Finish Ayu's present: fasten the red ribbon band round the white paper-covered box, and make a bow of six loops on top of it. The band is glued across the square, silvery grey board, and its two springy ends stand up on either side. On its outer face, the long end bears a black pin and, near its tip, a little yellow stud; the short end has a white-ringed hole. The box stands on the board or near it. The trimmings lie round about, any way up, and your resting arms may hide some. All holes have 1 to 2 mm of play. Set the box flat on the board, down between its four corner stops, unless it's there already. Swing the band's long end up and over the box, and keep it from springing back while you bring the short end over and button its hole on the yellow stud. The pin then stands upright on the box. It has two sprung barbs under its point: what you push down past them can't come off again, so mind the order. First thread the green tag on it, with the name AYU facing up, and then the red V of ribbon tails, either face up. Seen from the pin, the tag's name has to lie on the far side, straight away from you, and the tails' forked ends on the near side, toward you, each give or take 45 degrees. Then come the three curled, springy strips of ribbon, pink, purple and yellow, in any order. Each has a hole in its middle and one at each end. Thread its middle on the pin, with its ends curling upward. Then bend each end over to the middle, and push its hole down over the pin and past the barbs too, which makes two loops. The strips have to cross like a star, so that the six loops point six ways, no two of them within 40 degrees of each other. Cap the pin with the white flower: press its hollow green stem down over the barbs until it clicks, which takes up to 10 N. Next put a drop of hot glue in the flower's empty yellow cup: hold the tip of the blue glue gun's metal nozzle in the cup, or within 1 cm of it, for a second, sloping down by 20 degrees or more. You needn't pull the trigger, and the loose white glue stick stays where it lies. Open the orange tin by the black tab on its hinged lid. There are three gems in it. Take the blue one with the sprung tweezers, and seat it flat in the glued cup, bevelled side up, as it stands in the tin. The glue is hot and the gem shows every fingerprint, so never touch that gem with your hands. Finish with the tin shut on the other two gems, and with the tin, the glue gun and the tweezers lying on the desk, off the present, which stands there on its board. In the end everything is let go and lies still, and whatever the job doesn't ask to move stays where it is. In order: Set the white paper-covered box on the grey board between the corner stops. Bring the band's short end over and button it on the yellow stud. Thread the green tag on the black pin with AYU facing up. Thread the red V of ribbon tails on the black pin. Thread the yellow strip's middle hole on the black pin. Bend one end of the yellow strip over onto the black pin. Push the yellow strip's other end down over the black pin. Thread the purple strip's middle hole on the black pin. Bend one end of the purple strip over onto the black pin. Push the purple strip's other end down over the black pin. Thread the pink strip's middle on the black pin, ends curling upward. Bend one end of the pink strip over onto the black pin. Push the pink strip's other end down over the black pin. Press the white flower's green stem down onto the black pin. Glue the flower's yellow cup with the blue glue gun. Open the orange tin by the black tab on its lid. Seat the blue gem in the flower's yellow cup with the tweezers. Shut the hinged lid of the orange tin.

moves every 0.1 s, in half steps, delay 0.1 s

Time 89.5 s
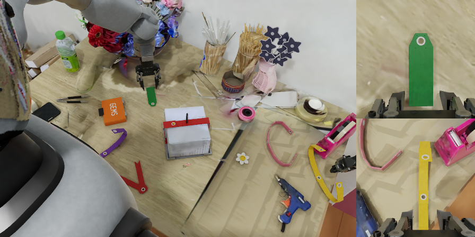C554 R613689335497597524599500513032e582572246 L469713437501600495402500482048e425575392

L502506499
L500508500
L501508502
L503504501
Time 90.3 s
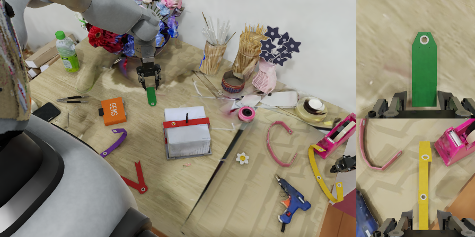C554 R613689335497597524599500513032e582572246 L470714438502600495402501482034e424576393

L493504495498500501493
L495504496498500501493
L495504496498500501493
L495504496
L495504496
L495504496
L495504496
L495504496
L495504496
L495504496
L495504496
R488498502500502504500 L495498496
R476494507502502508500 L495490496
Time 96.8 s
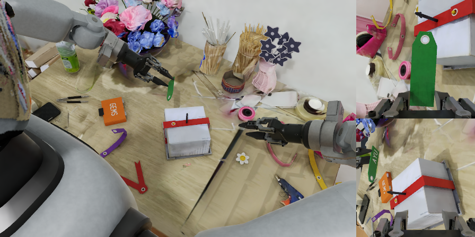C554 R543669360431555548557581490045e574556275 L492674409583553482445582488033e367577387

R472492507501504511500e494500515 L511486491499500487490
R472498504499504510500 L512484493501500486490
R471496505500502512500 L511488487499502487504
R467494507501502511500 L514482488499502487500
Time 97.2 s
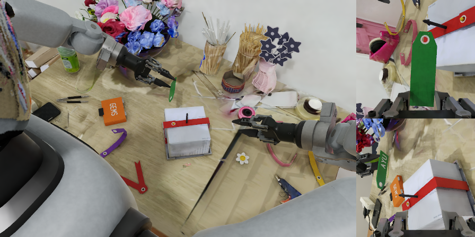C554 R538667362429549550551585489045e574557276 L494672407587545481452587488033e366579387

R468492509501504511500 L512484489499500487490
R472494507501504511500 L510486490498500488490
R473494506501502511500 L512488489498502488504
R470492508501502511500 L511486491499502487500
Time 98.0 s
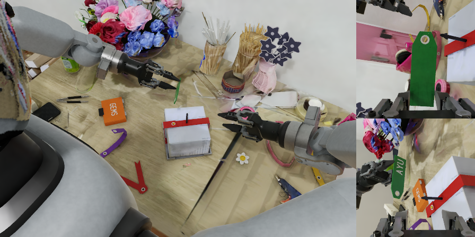C554 R527664366425537555537592489045e575560277 L498668402593528478469594486033e367584388

R473492506501502511505 L512490493499502487490
R473490509501504511505 L509490492499500487490e522498511
R469490511501504511500e513522486 L509490492499500487504e527496510
R470492508501504511500e515528482 L510494490500502488500
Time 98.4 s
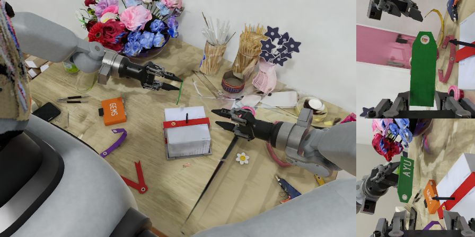C554 R522663367424532557531594489049e576563278 L500667399596519477478596486033e370586389

R470490508502504512500 L510494494500502488490
R472492507501504511500 L510492494500502488490
R474492508501502511500 L511490496500500488504
R474492508501502511500e511526487 L510490494500500488500e532496512
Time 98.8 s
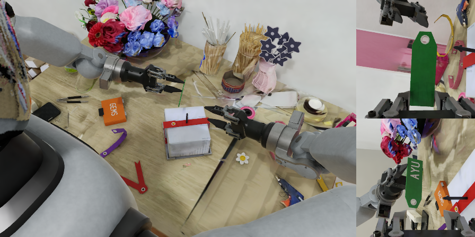C554 R517661369423525559523597489049e578567276 L502666397596511476486598486033e374588391

R474494508500502509500e512528481 L509492492500500488490e537492513
R478492506500504509500 L507494496500500491490
R480492505500502509500 L505496497500500491504
R481494504501502506500 L505496497501502493500
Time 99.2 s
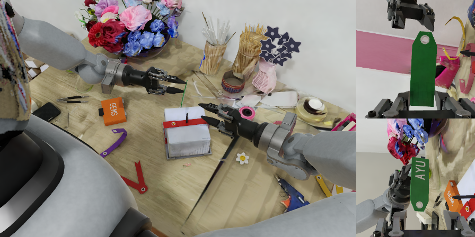C554 R513660370423521560518598489049e579571274 L504665395597504476492599485033e378588392

R484494504501502506500e510524485 L508492498501502493490e531494510
R484496504501502506500e510526481 L507490501501500493490e535490510
R489496504501502506500 L505496497502500495504
R489496501 L503496501
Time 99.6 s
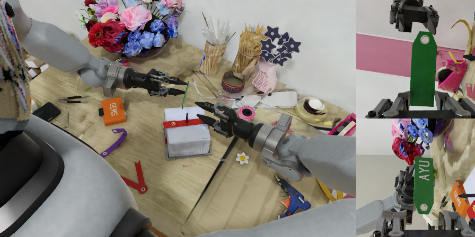C554 R510660371423518562514598489049e580574272 L505664394597499475497599485033e383588394

R494496501 L504496500500500496490
R496498500e506514483 L508492498500500491490e529498507
Re507518480 L507494496500500491504e536498507
L505498497502502495500
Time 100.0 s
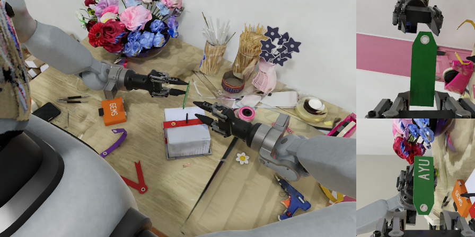C554 R509659372423517562513599490049e581576271 L506663392596494474502599484033e386589394

L505494502502500495490
L506494499501500493490
L507492496500500491504
Re506514483 L507492496501500493500
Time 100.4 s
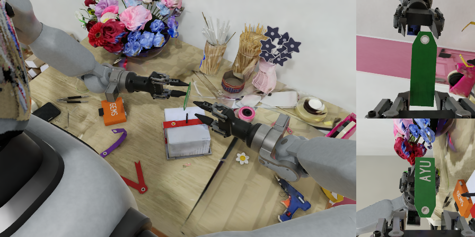C554 R509659372423517562513599490049e581577270 L506663391596490474506598484033e390591395

Re506516483 L507492496501502493490e520504503
L508490498500502491490e523506503
L508496498501500493504
hold
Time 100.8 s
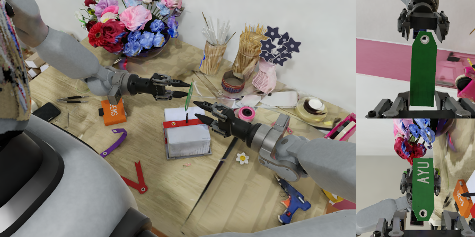C554 R509659372423517562513599490049e582578269 L507662390595485473511598483033e392593395

L504494502501500497490
L502494503
L502496503500500500504
L502496503
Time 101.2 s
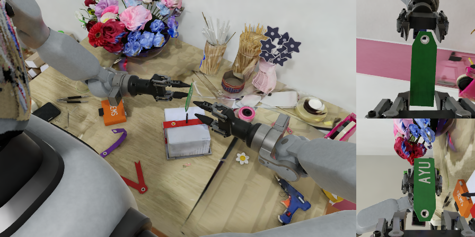C554 R509659372423517562513599490049e582578268 L508662390595485473511598483033e393593395

L502494503502500499490
L501496502
L501496502500500500504
hold
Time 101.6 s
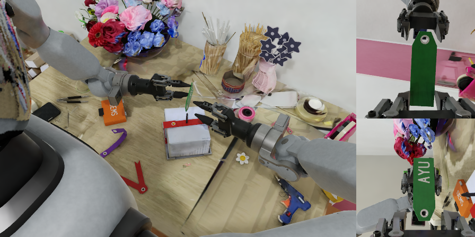C554 R509659372423517562513599490049e582579268 L508662390595485473511598484033e393593395

L501498502500500500490
hold
L500500500500500500504
R492500509
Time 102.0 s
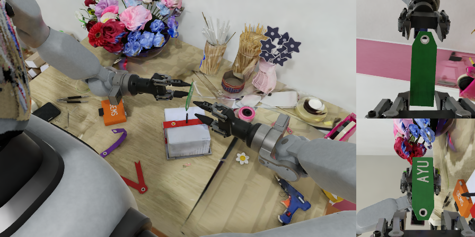C554 R509659372423517562513599490049e582579269 L508662390595485473511598484033e393593395

R487502517 L500500500500500500490
R485502518501500502500
R490504515e502520499 L500500500500500500504
R492502514e503520494
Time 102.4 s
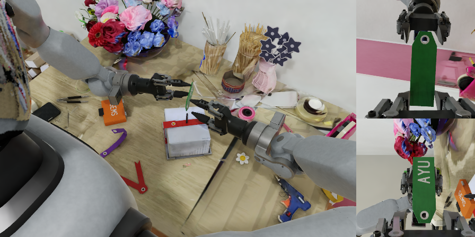C554 R506660374423516561513599489049e581580271 L508662390595485473511598484033e393593395

R495500512 L500500500500500500490
R497500511
R494502510 L500500500500500500504
R493502511e502514496
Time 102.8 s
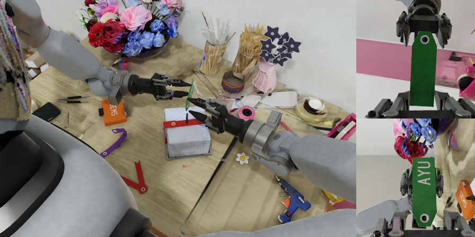C554 R504660376423516562512599490049e582583270 L508661390595485473511598484033e393593395

R494502510e503518494 L500500500500500500490
R499500507
R502500503 L500500500500500500504
R504500502500502500476
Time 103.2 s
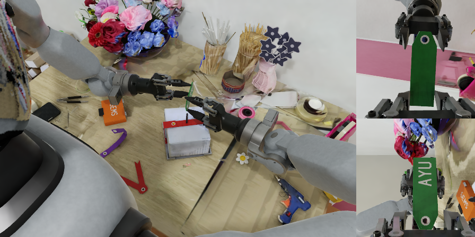C554 R503660377423516562512599490049e582585270 L508661390595485473511598484033e393593395

R504500502500502500476 L500500500500500500490
R501500502500502500483
R501500502500500500493 L500500500500500500504
R501500502500500500493
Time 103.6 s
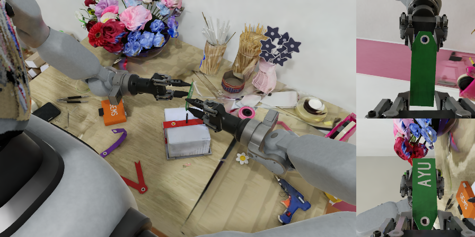C554 R503660377423516562512599489034e582585270 L508661390595485473511598484033e393593395

R501500502500500500493 L500500500500500500490
hold
L500500500500500500504
hold
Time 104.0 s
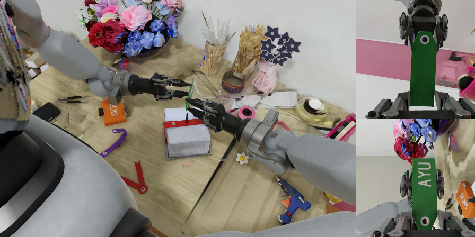C554 R503660377423516562512599489034e582585270 L508661390595485473511598484033e393593395

L500500500500500500490
L499500498500500500514
L499500498500500500514
L500500500500500500511
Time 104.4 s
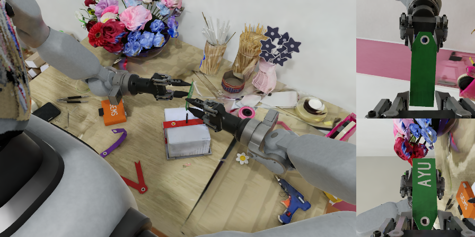C554 R504660377423516562512599489034e582585270 L508661390595485473511598483043e393593395

hold
hold
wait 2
L488504502
L477506504
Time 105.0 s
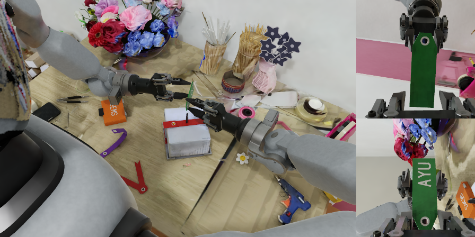C554 R504660377423516562512599489034e582585270 L508661390595484473511598484046e392593395

L470508508
L471510505
Re504512486 L472510507
Re504514486 L471510505
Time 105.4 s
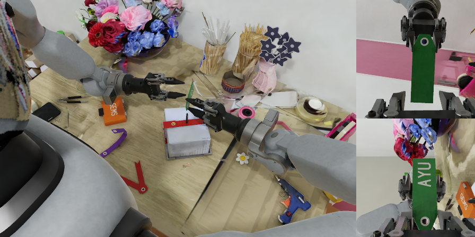C554 R503660377423516562513599490034e582585269 L502662391595484473512598484046e389593395

L478508506
R501504497498502492490 L481512495497498506500
R502506496497502486490 L480516486494496515500e467484494
R502502496496502484490 L480514481494496517500e461476492
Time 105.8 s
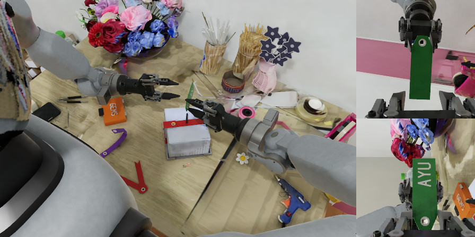C554 R504661377424519562516598488033e582585268 L498665391596488474508598483046e386592394

R503504498494502485490 L484508479493498513500
R501504497495502487490e504500475 L487510477492498514500
R501504497497502486490e505506472 L486514476492496518500
R500500500497502486490 L489512472494496517500
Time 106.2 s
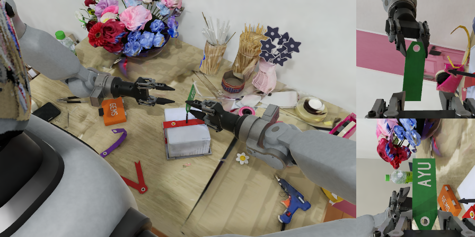C554 R504663376429531562527595483033e583581265 L494668388597500478495598479046e380587393

R500500500497500486490 L490512471493498516500e491470496
R501496502498500492490 L492508477494498510500e499478498
R502502499497502490490e504506482 L492510477495498512500
R502506496497502486490e503508477 L491514475495498516500
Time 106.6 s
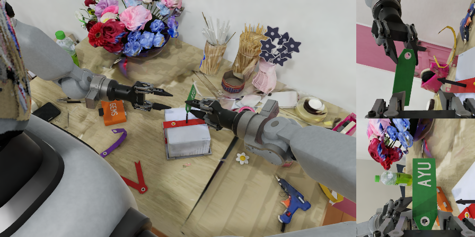C554 R505664376432540562535591480033e583579263 L492671384597509480486596475046e377581392

R500498500497502486490 L488512475494498517500
R500500500497502486490 L487512473493496516500
R501496502499500489490 L493508479494498510500
R499500498497500490490e502510487 L492510477495498512500
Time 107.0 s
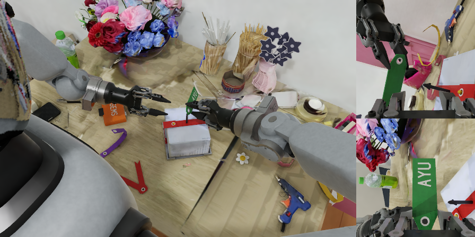C554 R505664376437547561543587478033e583579261 L490673379596519481476593472046e375577390

R502504499495500487490e504512486 L490514478495498516500
R499500498497500486490 L489514472494496517500
R500500500497502486490 L489512472493496516500e482482489
R500498500498502492490 L492508477494498510500e484490493
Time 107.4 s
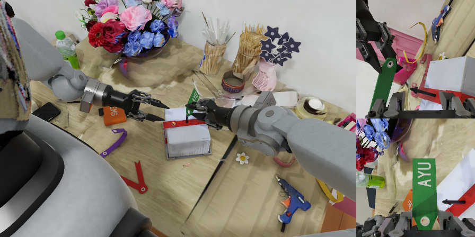C554 R506666375442555560551582474033e583578260 L488677375594530483466588468046e373573389

R497498499497500490490 L492508482495498512500
R502504499497500486490e502510495 L490512478495498516500
R499502498497500486490e503514494 L488512470494498517500
R502502499497502486490 L488514470494496517500
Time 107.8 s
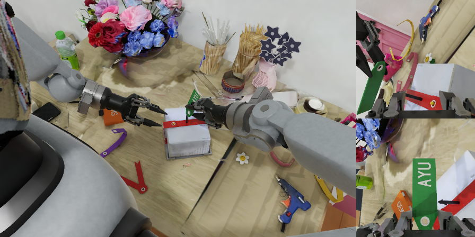C554 R506667375447562558558576471033e583577260 L486679372591539484458583464046e372570388

R501498502499502489490 L492508477495498512500
R498496501499500489490 L493508476494500510500
R502500499496502489490e501510502 L490514478494498515500
R500500500497502486490e501514502 L487516473494496517500
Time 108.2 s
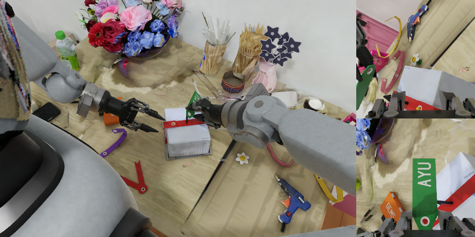C554 R506668374454568557564570468033e583577261 L484682368587547484450577461046e372566387

R500500500497502486490 L488514470494496517500e500486496
R498498501497500490490 L492508477495498512500e498492497
R499498503497500490490 L494506478495498512500
R504500502498502488490e501514506 L492512477494498515500
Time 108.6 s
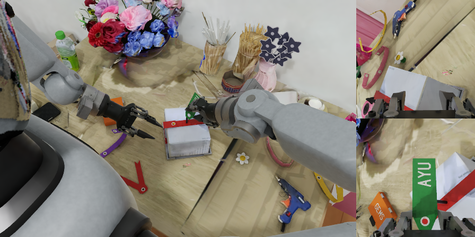C554 R507669374461573555569563465033e583577263 L482684365581556485444570456046e373563387

R500500500497500486490e501518506 L489512472494498517500
R499500498497500486490 L487514473494498517500
R499498503499500489490 L492508477497500511500
R499498503499502489490 L493508479497498511500
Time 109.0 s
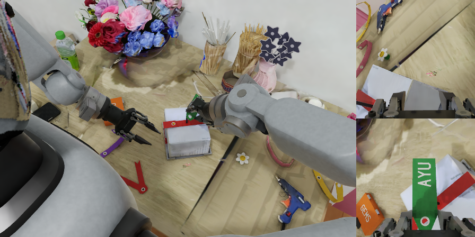C554 R507670374467578553574556464033e582578266 L479687360576563484438563453046e376560387

R504500502498502488490e500516512 L492512477494496515500
R499500498497500486490e501520513 L490512471494498517500
R499502498495502487490 L489512472494498517500e513494502
R498498501497500490490 L493506479497500511500e505498502
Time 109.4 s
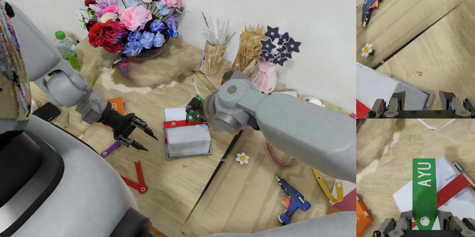C554 R507671373477583551579547460033e582579269 L477690356567572483431552449046e380558387

R501496502499500489490 L494508481496498509500
R504498502498502488490e497520515 L491514475494498515500
R500500500497502486490e497526520 L488514470494498517500
R498502501497502486490 L489512472494498517500
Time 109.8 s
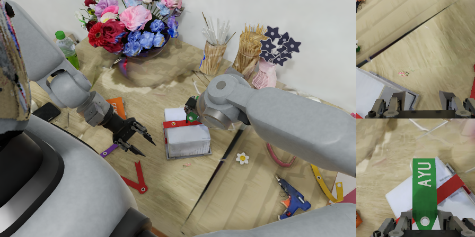C554 R508671373483586549582539459033e581579273 L475692353561577483428545447046e383558388

R498500501498500492490 L492510477495498512500
R499498503498500492490 L493510479495498512500
R505500502497502486490e496522521 L488514475493498516500
R504500502496502484490e494528526 L489514472494498517500
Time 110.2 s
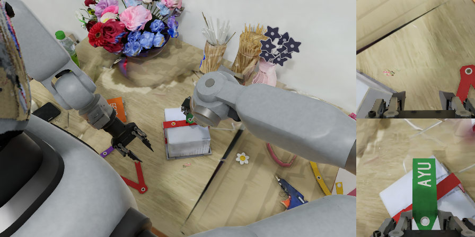C554 R508672372493588546586529457033e579580279 L473695348552583481425534443046e388557388

R499500503498502488490 L489514472495498516500
R503498505500502491490 L493508479497500511500e515506506
R504500502498502492490 L491510480495498512500e512508505
R506500503496502489490e495524519 L491512480495496512500
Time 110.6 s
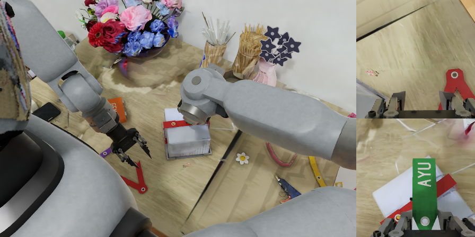C554 R508673372499590544587522456033e577583284 L471697344544587479423524441046e393557389

R506500503498502488490e493530520 L494510481495498512500
R499500503498502492490 L492510482495500512500
R501500502498502492490 L494510485497500511500
R505498504499502494490 L493510488499498510500
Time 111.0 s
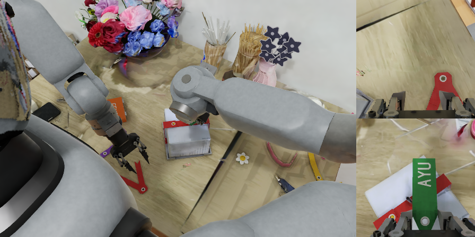C554 R508674372506591541588514455033e576585288 L469699341536590477422516439046e397557390

R507498505499502494490 L497506490497498506500
R508498502499502494490 L496506489497498506500
R505498502499502494490e494512510 L497506490497498506500
R505500502499502494490e494512510 L496506489498500505500
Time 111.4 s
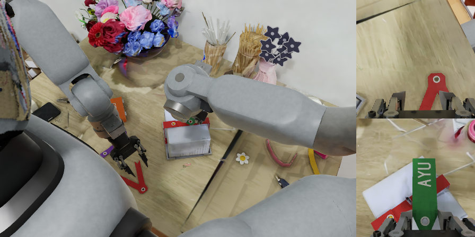C554 R509674371511591540589509455033e574585291 L468700339532592476422511438046e401558390

R502500503 L496506493498500505500
R505498504500502496490 L495506491498500505500
R506498503499502494490 L496506493498498505500
R505498504 L497504490497498506500
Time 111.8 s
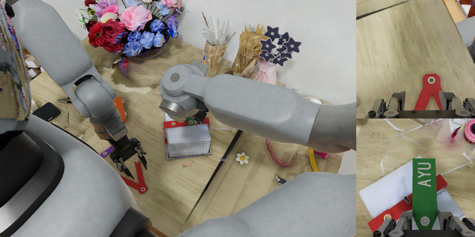C554 R508675372514591539589506455033e573585293 L467702338529593475423508437046e403559391

R506498503500504496490 L498504492498500505500
R508500502499504494490e492490514 L496506493498500505500
R504500502 L495506491498500505500
R506498503500502496490 L496506493498498505500
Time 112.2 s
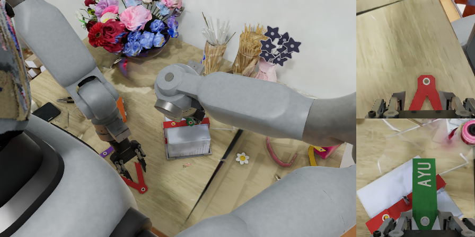C554 R509675371516591538589504454034e571584296 L466702336526593475423504437046e405559391

R505498502500502496490 L498506492498498505500
R504498502499502494490 L497506490498500505500
R506498503e492488509 L498504492
R502498503e494488506 L498502497
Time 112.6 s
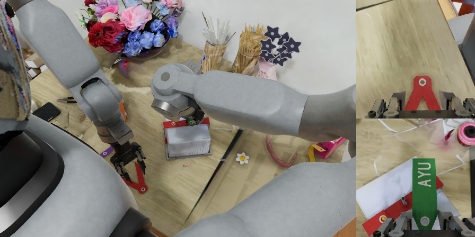C554 R509675371519591537588500453034e570583298 L466703335523594474423501436046e407560391

R504498502
hold
hold
hold
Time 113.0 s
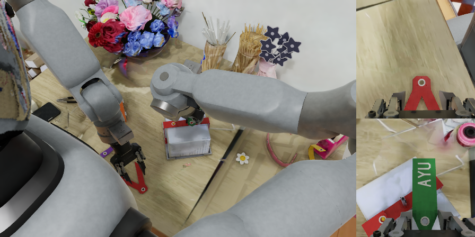C554 R509675372520591537588500453034e570582298 L466703335523594474423501436046e408560391

hold
R498500505
R499500510
R497500511
R495500512
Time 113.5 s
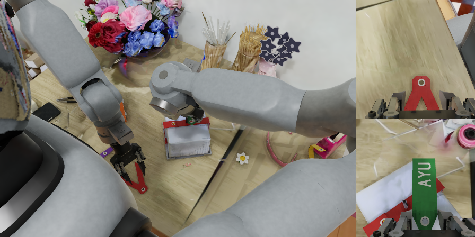C554 R509675373520590538588500453034e569582299 L466703335522594474423501436046e408560391

R494502510
R494502510
R494502510
R495502512
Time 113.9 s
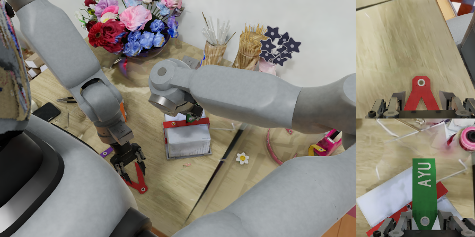C554 R509675376521590538588500453034e568582301 L466703335522594474423501436046e408560391

R494502510
R494502510
R493502511
R494502510
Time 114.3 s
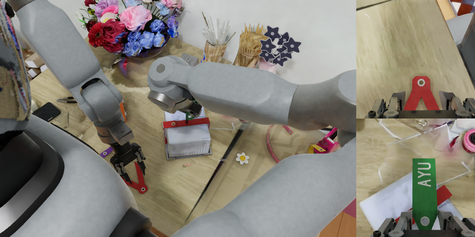C554 R508675378521590538588500452034e567582303 L466703335522594474423501436046e408560391

R494502510
R495502512
R493502511
R493502511
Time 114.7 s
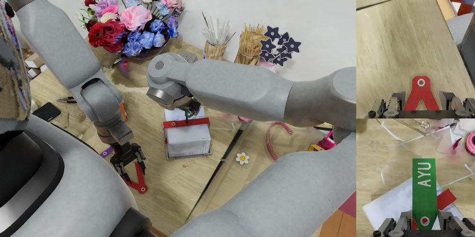C554 R507675380521590538588500452034e566582304 L466703335522594474423501436046e408560391

R494502510
R494502510
R497502506
hold
